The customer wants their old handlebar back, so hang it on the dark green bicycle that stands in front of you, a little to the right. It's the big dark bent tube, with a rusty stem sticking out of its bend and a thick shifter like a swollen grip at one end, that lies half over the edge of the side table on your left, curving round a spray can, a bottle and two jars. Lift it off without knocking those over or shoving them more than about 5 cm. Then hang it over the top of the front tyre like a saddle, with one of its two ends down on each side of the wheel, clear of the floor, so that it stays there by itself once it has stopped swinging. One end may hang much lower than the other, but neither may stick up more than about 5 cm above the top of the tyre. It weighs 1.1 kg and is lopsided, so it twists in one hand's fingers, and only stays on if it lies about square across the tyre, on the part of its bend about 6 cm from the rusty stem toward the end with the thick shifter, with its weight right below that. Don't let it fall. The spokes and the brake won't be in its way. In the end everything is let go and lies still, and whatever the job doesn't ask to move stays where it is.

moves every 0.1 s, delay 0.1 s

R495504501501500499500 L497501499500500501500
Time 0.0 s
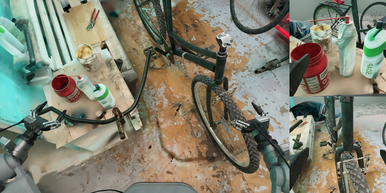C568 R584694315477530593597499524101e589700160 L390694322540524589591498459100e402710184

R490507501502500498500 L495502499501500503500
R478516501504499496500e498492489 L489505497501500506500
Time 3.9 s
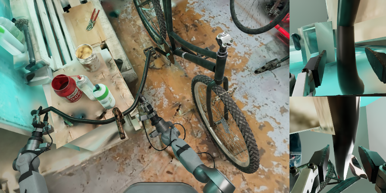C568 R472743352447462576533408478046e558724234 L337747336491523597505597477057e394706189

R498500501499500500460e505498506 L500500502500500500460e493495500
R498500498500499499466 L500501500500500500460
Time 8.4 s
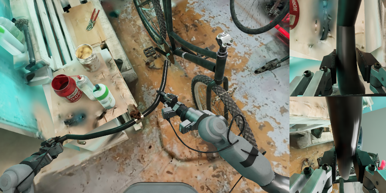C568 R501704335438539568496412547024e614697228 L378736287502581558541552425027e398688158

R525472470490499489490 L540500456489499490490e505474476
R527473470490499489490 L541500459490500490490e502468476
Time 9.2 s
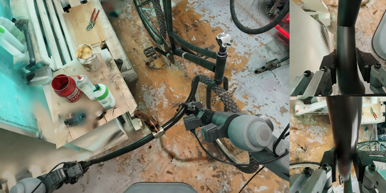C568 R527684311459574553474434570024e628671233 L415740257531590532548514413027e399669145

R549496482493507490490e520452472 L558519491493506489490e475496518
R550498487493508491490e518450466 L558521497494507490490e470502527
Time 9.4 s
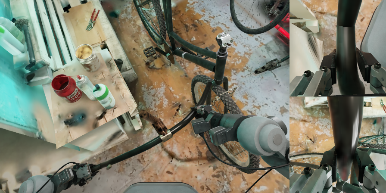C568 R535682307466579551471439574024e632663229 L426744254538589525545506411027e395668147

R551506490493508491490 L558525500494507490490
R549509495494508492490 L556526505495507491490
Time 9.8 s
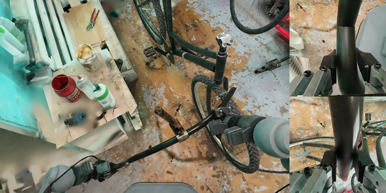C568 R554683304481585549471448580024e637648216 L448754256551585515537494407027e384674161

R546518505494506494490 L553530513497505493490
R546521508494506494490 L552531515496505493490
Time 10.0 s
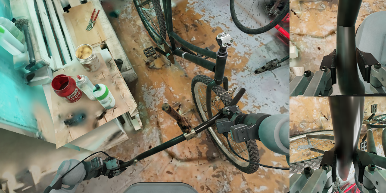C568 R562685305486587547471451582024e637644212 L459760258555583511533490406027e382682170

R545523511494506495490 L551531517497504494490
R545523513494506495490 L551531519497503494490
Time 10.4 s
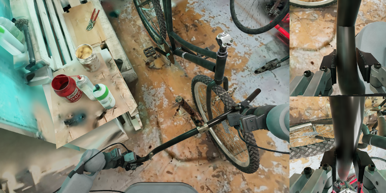C568 R577692311495590543471457586024e637643211 L478774265562578504527483405027e389700185

R548529517495505496490 L549530521496502496490
R549530517494506497490 L550530521496503496490
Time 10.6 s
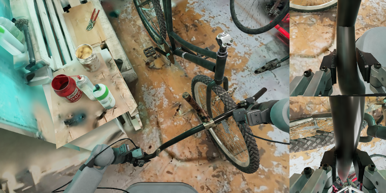C568 R585697315498591542472460587024e637644211 L488780269564577501525481405027e395707192

R551531518494506498490 L550529522496503497490
R553532518494506498490 L549527522496503497490
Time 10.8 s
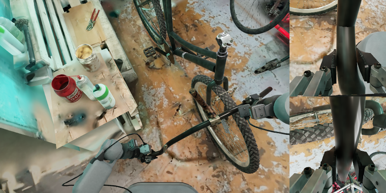C568 R594702320501592539472462588024e637647213 L497786273566575498523478405027e402714199

R555532517494506499490 L548524522496503498490e545523535
R557533516494506499490 L548522521496503499490e545519536
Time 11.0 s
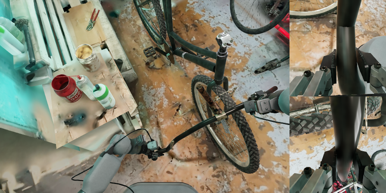C568 R603708325503593537474465590024e636650216 L507792278567574495521475406027e410719207

R559533515493506500490 L547519520496503500490
R558533513493507501490 L543516520495503501490
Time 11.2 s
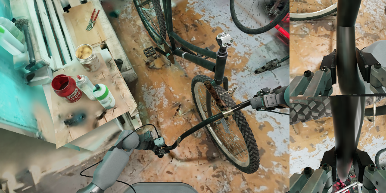C568 R612714329504594534475468591024e636654219 L516797282567574491519472406027e419723214

R558534512493507502490e495511519 L540512519495503502490
R557535511493507503490e494510523 L537511518495503502490
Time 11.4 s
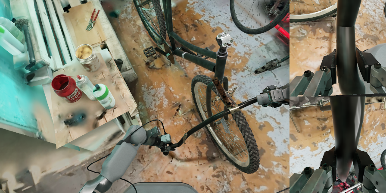C568 R622721334503595530478471593024e634658223 L523801285565575487517469407027e426724222

R555536509493507504490 L532507517495504503490
R552537507493507504490 L528505516495504505490e526492544
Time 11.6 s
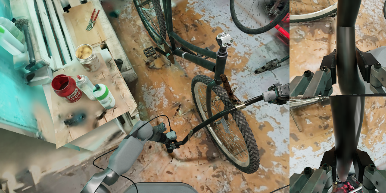C568 R631727337501596527481474595024e633661229 L530803289564575483516466407027e433724230

R543533503493506504490 L521502513495503505490e519491538
R535528500494506504490 L514500510496503504490
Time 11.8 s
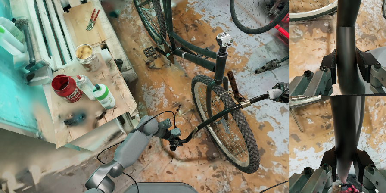C568 R639734341499597524484476596024e630665235 L534805291560577479515463408027e437723238

R526523497495505503490e493498521 L509498507497502503490
R522519495495504502490e495494517 L507498505498501503490
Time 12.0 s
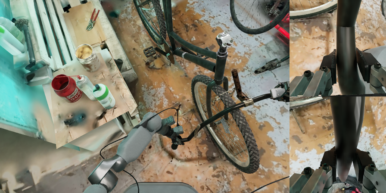C568 R644739342496598521486478597024e628666240 L536805293558578476515461409027e440721243

R518512494496504501490 L506497504
R514509493496503501490 L505497504e499494513
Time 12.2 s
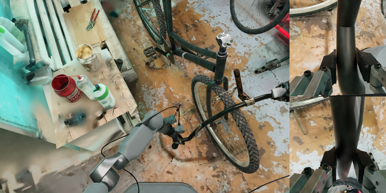C568 R646742343495598520487480597024e627665243 L537805293556579475515460409027e441720245

R511506493497503500490 L504497502e498495511
R509504492498503500490 L501497502
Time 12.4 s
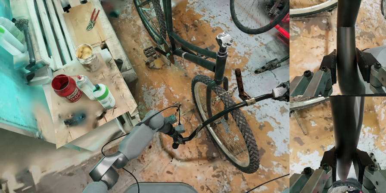C568 R647743343494598519488481597024e626666245 L537805294556579475515460410027e441720246

R508503491 L502497502
R508503491 L503497502
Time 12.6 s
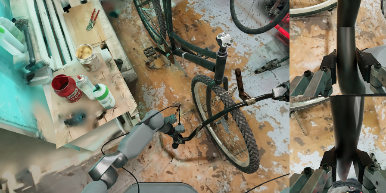C568 R647743343494598519488481597024e626666245 L537805294556579475515460410027e440720247

R508502491498502499490 L503497501
R508502492498502499490 L503498501
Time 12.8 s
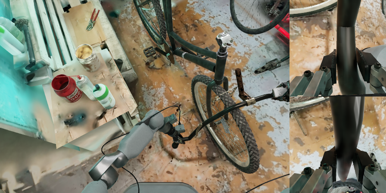C568 R648743343494598519489481597024e626666245 L537805294556579475515460409027e440720247

R506502493 L502498500
R504502495
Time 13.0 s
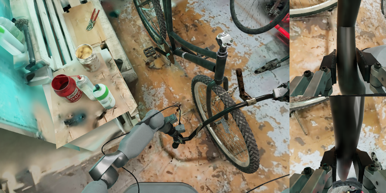C568 R648743343494598518489481598024e626665245 L537805294556579475515460410027e441719247

R503502496
R502501497
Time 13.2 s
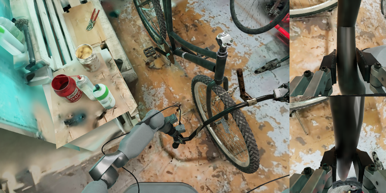C568 R649743342494598518490482598024e626665245 L538804294556579474515460410027e441719247

R501501498
hold
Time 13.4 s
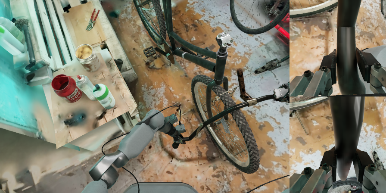C568 R649744342494598518490482598024e626665245 L538804294556579474515460410027e441719247

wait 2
R500503500 L498501501499500501490
R499506500499500501490 L497502500
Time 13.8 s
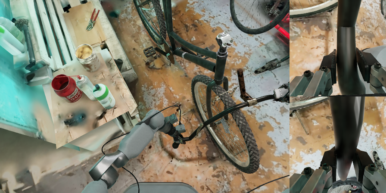C568 R649744342495598518490482598024e626665245 L538804294556579474515460410027e441719247

R499508500 L497503499499500502490
R498506501 L497503499
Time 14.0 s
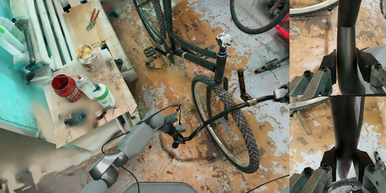C568 R650745341494598517491483598024e626666245 L537805294555579474515459410027e441719248

R498506502500499502490e500494504 L497502500e495497506
R498507502e500493506 L497503499e493497507
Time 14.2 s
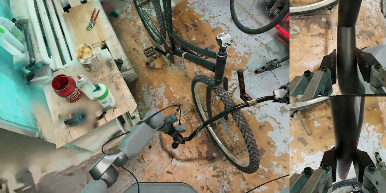C568 R649746341493598516491483598024e625666246 L537805294555579474516459410027e440719248

R499507501 L497502499500500502490
R499505502 L498501499
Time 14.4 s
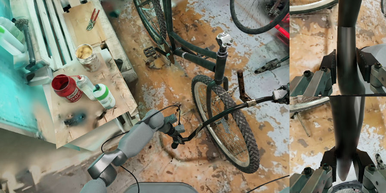C568 R649748341492598516491483598024e625665247 L536805293554580473516459410027e439718249

R498505503500499501490 L497502499
R497507503 L497502499500500501490
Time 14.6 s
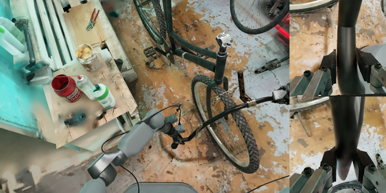C568 R650749341492598516491483598024e625665247 L536806293553580473517459410027e439718250

R498506503500499502490 L497502499e496497506
R498505502e499495505 L499503498e497496507
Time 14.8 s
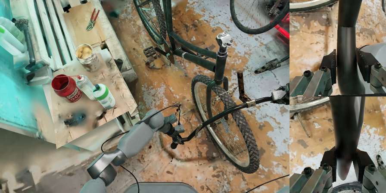C568 R649751341491598515490484598024e624665248 L535806293553580474517459410027e438718250

R498504502e501494503 L499505500
R499502503 L500505500
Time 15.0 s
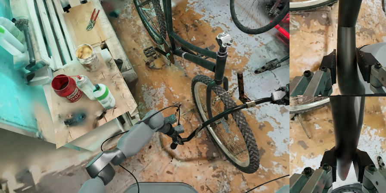C568 R649752341490598515490484598024e624665249 L535807293553581474518459410027e437718251

R499503503 L501505499
R498503503 L500506500
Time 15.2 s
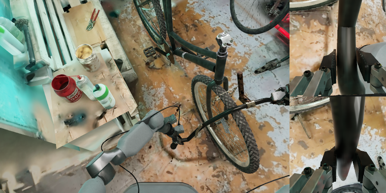C568 R649753341490598515490484598024e624664249 L535807293553581474517459410027e438718251

R498504503 L500507499e501497507
R500500500 L500500500
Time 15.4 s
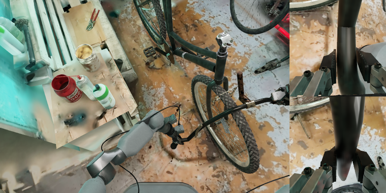C568 R649753341490598515490484598024e624664249 L535808293553580474517459410027e438717251

R500500500 L500500500500500500490
hold
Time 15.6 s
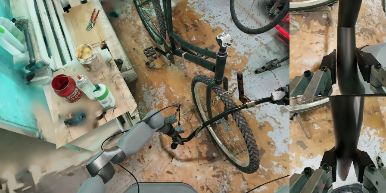C568 R649753341490598516490483598024e624664249 L535808293553580473517459410027e437717252

L500501499
L499501498
L499501498
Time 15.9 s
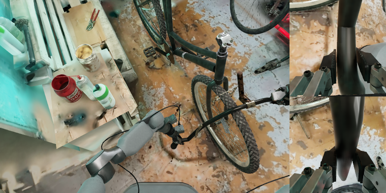C568 R649753341490598516490483598024e624664249 L535808293553580474517459410027e437717252

L499501499
L499502499
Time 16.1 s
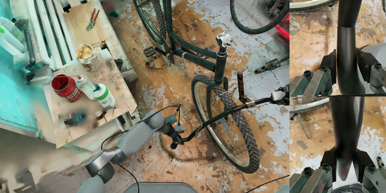C568 R649753341490598515490484598024e624664249 L535808293553580474517459410027e437717252

L499502498
L499502498500500500532
L499502499500500500532
L498503498500500501527
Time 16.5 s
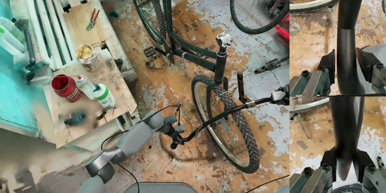C568 R649753341490598515490484598024e624664249 L536807293554580474517459410040e437717252

L496505497499500501509
L497504497
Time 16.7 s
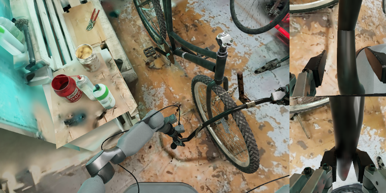C568 R649753341490598515490484598024e624664249 L536807294554580474517459410057e437717252

L498503498
L499501498
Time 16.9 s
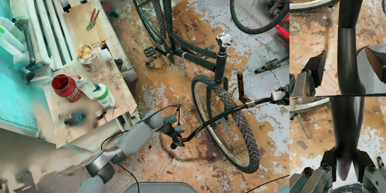C568 R649753341490598515490484598024e624664249 L536808293554580474517459410057e437717252

hold
L495493502503500500500
